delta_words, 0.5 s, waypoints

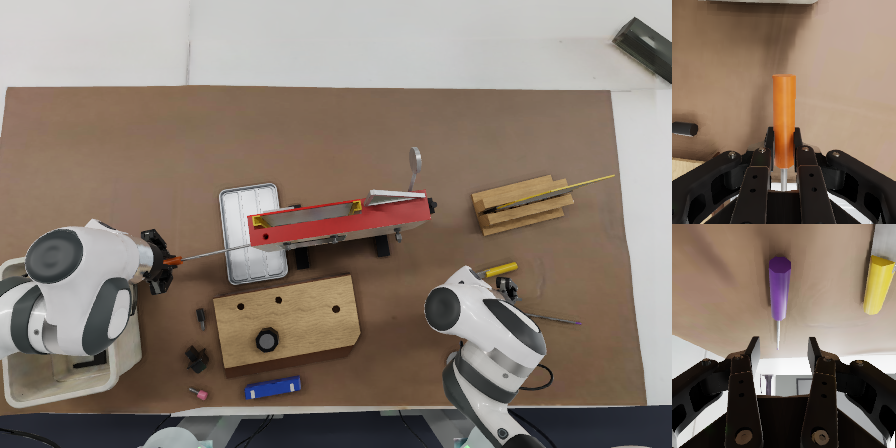R 428 815 -88, 71 69 -9, 12 0 99, 47. L -348 801 20, -1 100 0, -22 0 98, 19. Camera 885, 2 99 13, 100 -3 0

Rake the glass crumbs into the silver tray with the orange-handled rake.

R right 0 tipaway 0 open 1 L right 6 up 2 away 10 cw 2 close 19
